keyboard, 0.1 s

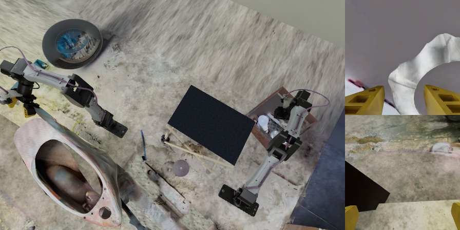R -692 957 385, -40 56 -72, -86 5 51, 94. L 626 1233 459, 4 99 15, 99 -2 -14, 40. Camera 1259, 0 93 35, 100 0 0

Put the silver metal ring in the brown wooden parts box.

L> d1 w1
